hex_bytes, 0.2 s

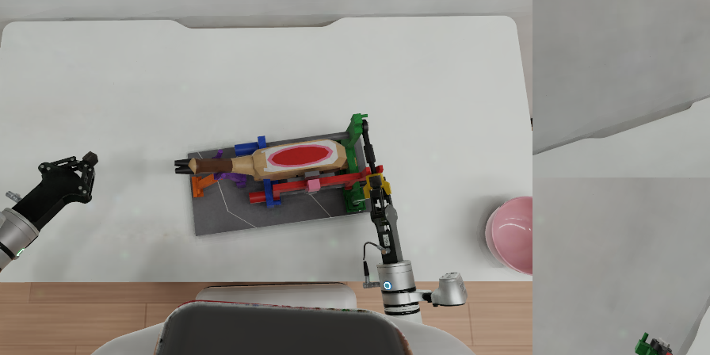R 186 717 145, -14 -6 99, 48 87 12, 28. L -297 641 173, 45 42 79, 87 1 -50, 0. Camera 861, -2 98 22, 100 2 0

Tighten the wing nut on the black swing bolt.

7FB8018067F47F89AEFFF800800800800800800FFF
